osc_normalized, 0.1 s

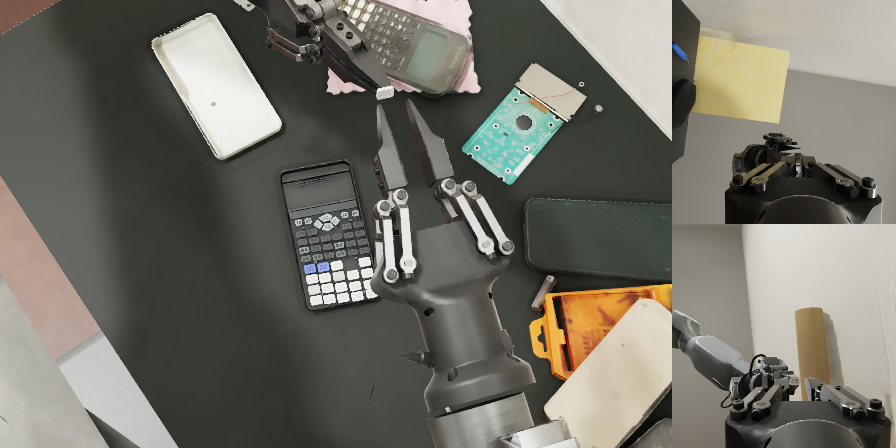R 347 -14 376, 34 93 15, 94 -33 -10, 21. L 354 15 372, 4 -99 14, 15 15 98, 7. Camera 143 -227 949, 21 29 -94, 81 -58 0

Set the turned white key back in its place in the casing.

[0.005, 0.009, -0.003, 0.000, 0.000, 0.000, 0.56, 0.000, 0.000, 0.000, 0.000, 0.000, 0.000, 0.95]
